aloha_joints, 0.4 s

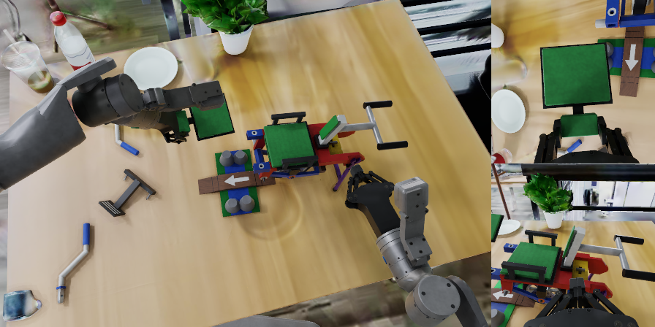R joints -22 32 -12 -124 23 13 -4, 439 -152 222, 91 37 -18, 38 -92 3, 0. L joints -87 55 95 -99 -40 52 -31, 520 199 204, 42 -20 -88, -87 -35 -34, 46. Camera 123 25 878, 43 4 -90, 10 -100 0
[-1.524, 0.952, 1.655, -1.728, -0.694, 0.903, -0.533, 0.63, -0.386, 0.563, -0.206, -2.156, 0.404, 0.233, -0.066, 0.00]

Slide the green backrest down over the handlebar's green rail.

[-1.785, 0.958, 1.795, -1.795, -0.388, 0.562, -0.899, 0.01, -0.386, 0.563, -0.206, -2.156, 0.404, 0.233, -0.066, 0.00]
